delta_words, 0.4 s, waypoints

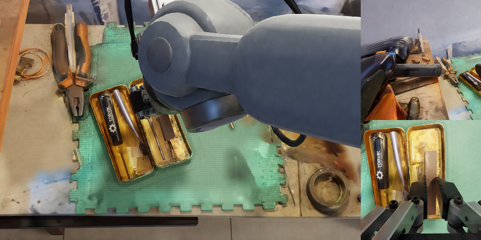R 13 652 268, -6 98 21, 96 -1 30, 14. L -225 485 117, 9 27 96, 99 2 -10, 100. Camera 705, 6 93 36, 100 -6 0

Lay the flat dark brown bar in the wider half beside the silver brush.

R left 45 down 8 near 40 tipnear 1 cw 1 close 14
